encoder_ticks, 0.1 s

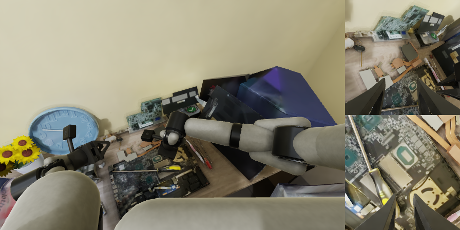R joints -35 6 -69 -82 17 65 -15, 440 86 89, 13 19 -97, 96 -29 7, 21. L joints 34 14 43 -133 35 61 -45, 423 313 177, 79 -44 -42, -13 -80 58, 40. Torso joints 709. Base. Camera 63 62 703, 70 0 -72, 0 -100 0
1652,2116,1260,1119,2242,2786,1882,21,2436,2211,2540,533,2441,2740,1537,40,709,0,0,2048

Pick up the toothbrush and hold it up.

1721,2191,1353,1043,2291,2792,1985,22,2436,2211,2540,533,2441,2740,1537,40,709,0,0,2048
